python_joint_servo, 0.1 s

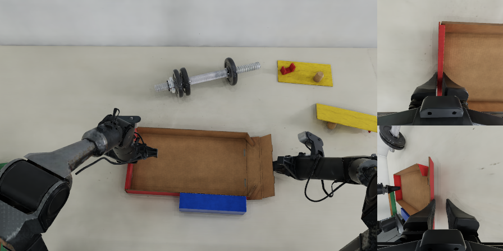R joints -22 108 -39 65 50 -70, 289 -259 36, 24 62 -75, -3 -76 -65, 25. L joints -26 111 -61 2 43 -25, 308 162 26, 4 1 -100, -3 -100 -1, 8. Camera 11 0 909, 42 0 -91, 2 -100 1
right.servo_j([-0.388, 1.893, -0.680, 1.139, 0.867, -1.230])
right.gripper.move(0.025)
left.servo_j([-0.452, 1.935, -1.058, 0.039, 0.742, -0.430])
left.gripper.move(0.008)

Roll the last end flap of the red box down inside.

right.servo_j([-0.322, 1.920, -0.653, 1.261, 0.905, -1.276])
right.gripper.move(0.035)
left.servo_j([-0.455, 1.939, -1.059, 0.028, 0.716, -0.433])
left.gripper.move(0.000)
